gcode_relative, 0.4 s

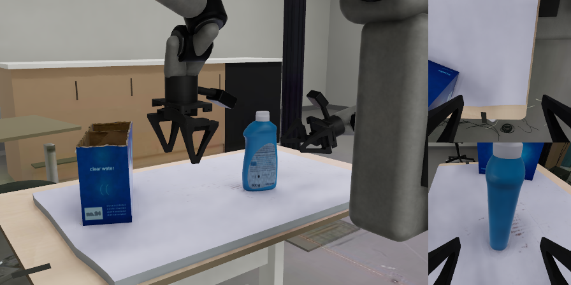R 402 -206 110, 26 92 -30, 97 -26 5, 89. L 305 184 166, 2 1 -100, -100 0 -2, 89. Camera -319 560 345, 79 -57 -22, -58 -81 0

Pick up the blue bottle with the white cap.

T1 G91 G1 X0.0 Y0.9 Z-5.2 A1.9 B1.2 C-2.1 S89.2
